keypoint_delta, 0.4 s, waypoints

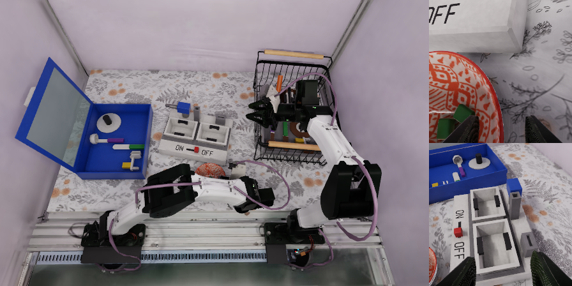R 152 689 517, -85 42 32, 36 1 93, 37. L 72 891 356, -23 68 70, 94 33 0, 33. Camera 937, 3 87 50, 100 -4 0

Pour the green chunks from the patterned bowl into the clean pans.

R500500500498500496502500504 L500497499469489500532511500
